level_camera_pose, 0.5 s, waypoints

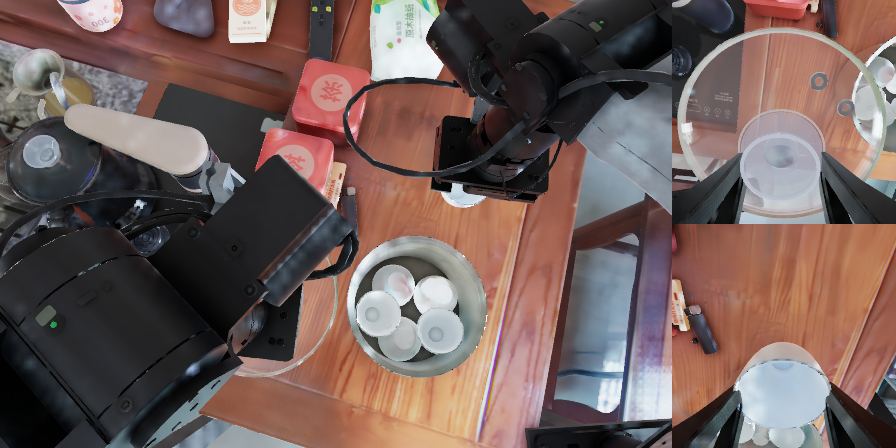R 150 478 164, -1 100 0, 99 1 -14, 54. L -74 417 32, 2 99 16, 99 0 -12, 51. Camera 630, 1 97 24, 100 -1 0
R538619291499600500599501486054 L482604258502599516599500488051

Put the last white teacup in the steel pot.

R530612272498600501598502479048 L482604258502599516599500488045
